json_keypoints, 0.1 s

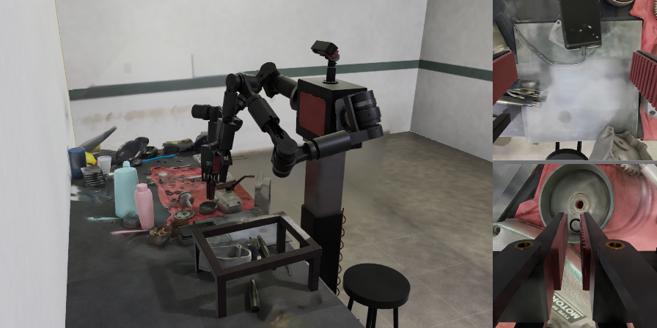R 494 4 76, 10 11 -99, 71 -71 -1, 10. L 521 234 249, 16 0 -99, 0 -100 0, 86. Camera 937 1676 851, -32 -88 -34, -94 34 0
{"right": {"points": [481.3, -9.4, 194.8, 483.2, 14.6, 76.3, 504.2, -6.4, 76.1]}, "left": {"points": [501.4, 233.7, 367.1, 521.0, 180.8, 248.8, 521.2, 286.4, 248.7]}}

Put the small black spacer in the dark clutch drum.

{"right": {"points": [494.0, -3.1, 185.9, 498.4, 19.3, 67.5, 515.5, 2.1, 67.3]}}
